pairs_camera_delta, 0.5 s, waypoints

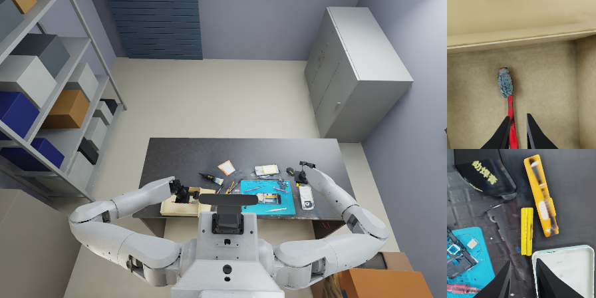R 484 206 1506, 2 41 91, 99 14 -8, 23. L -218 319 1438, 26 59 76, -15 80 -58, 15. Camera 1424, 0 -55 -83

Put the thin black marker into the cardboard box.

R: position x=+0 y=-4 z=-1 rotation rx=-0.2 ry=+0.0 rz=-0.1 grip=+1 | L: position x=-6 y=-33 z=-30 rotation rx=+1.1 ry=-0.6 rz=-0.6 grip=-1
